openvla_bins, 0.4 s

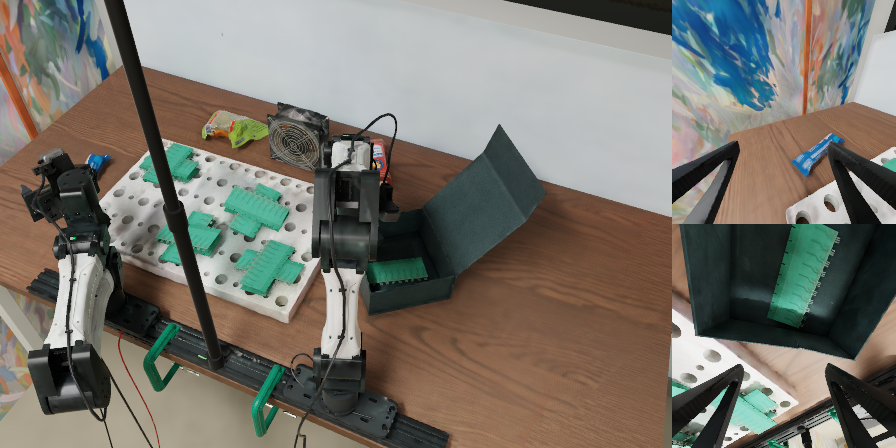R 36 44 1220, 6 70 71, 47 61 -64, 84. L -580 -90 1204, -71 -48 51, 70 -48 52, 91. Camera 1050, 1 -67 -75

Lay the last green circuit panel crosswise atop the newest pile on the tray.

165 134 142 132 157 157 227 128 128 128 128 128 128 255
